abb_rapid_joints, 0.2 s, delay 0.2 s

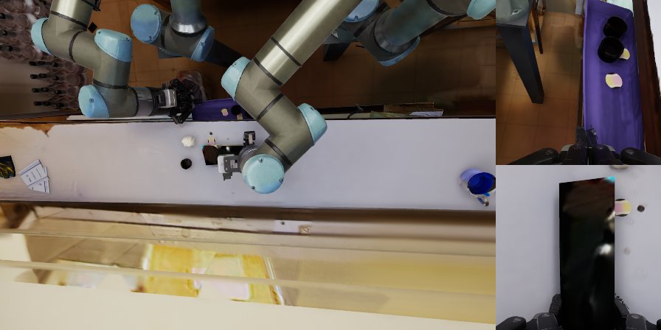R joints -137 -98 101 -109 -100 -139, -406 -15 346, -5 31 -95, 100 2 -4, 48. L joints 248 -131 124 -74 -62 61, -254 145 298, -6 -48 -87, -99 -6 10, 3. Camera -248 -193 1177, -22 21 -95, -5 -98 -20
T_ROB_R: MoveAbsJ [-136.8,-97.6,101.0,-108.9,-99.9,-138.5], vmax, fine, tool0;
T_ROB_R: g_MoveTo 48.4;
T_ROB_L: MoveAbsJ [247.9,-131.5,123.7,-73.8,-62.4,61.5], vmax, fine, tool0;
T_ROB_L: g_MoveTo 2.5;

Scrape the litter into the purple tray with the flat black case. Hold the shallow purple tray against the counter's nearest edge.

T_ROB_R: MoveAbsJ [-142.2,-104.1,106.4,-108.6,-98.4,-143.8], vmax, fine, tool0;
T_ROB_R: g_MoveTo 7.9;
T_ROB_L: g_MoveTo 0.2;
